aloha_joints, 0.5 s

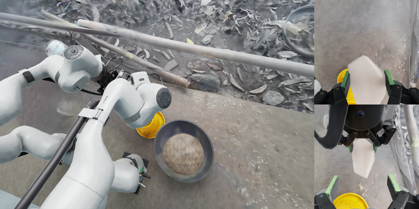R joints 10 -33 -21 -152 41 115 -107, 382 -123 318, 12 73 -68, 99 -17 0, 90. L joints -2 -16 -27 -137 -9 123 -100, 398 -20 252, -1 -1 -100, 98 -18 0, 66. Camera 212 -471 1031, 20 23 -95, 32 -93 -16
[-0.035, -0.275, -0.464, -2.399, -0.163, 2.147, -1.745, 0.73, 0.173, -0.578, -0.370, -2.659, 0.716, 2.015, -1.864, 1.00]

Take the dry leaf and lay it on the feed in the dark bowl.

[-0.048, -0.276, -0.448, -2.394, -0.147, 2.137, -1.757, 0.28, 0.170, -0.585, -0.371, -2.666, 0.714, 2.014, -1.862, 1.00]
